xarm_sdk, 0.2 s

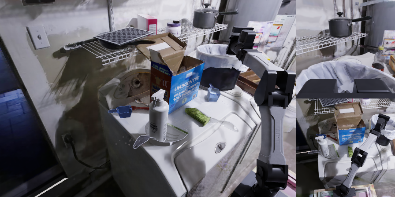R 507 -438 293, 76 -65 -2, -65 -76 -1, 2. Camera 17 535 610, 65 -50 -57, -61 -79 1
arm.set_servo_cartesian([506.6, -437.9, 293.0, -148.8, -88.6, -71.6])
arm.set_gripper_position(27)

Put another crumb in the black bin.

arm.set_servo_cartesian([502.4, -437.3, 285.9, -180.9, -85.1, -40.1])
arm.set_gripper_position(0)
